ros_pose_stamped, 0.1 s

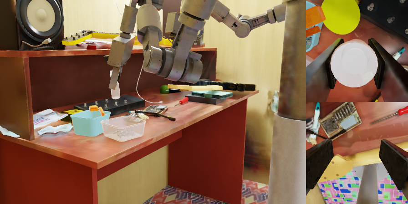R 521 -44 233, 4 20 -98, -12 -97 -20, 56. L 555 309 148, 33 1 -94, 51 -85 16, 28. Camera -222 1051 285, 62 -77 -19, -78 -63 0
right_pose: {position: {x: 0.5206, y: -0.0442, z: 0.2327}, orientation: {x: -0.993, y: 0.062, z: -0.016, w: 0.100}}
right_gripper: {position: 0.0565}
left_pose: {position: {x: 0.5554, y: 0.3094, z: 0.1477}, orientation: {x: 0.947, y: 0.275, z: 0.162, w: 0.040}}
left_gripper: {position: 0.0277}

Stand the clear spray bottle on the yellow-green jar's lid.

right_pose: {position: {x: 0.5193, y: -0.0445, z: 0.2297}, orientation: {x: -0.993, y: 0.062, z: -0.016, w: 0.099}}
right_gripper: {position: 0.0561}
left_pose: {position: {x: 0.5546, y: 0.3090, z: 0.1501}, orientation: {x: 0.945, y: 0.282, z: 0.157, w: 0.051}}
left_gripper: {position: 0.0221}
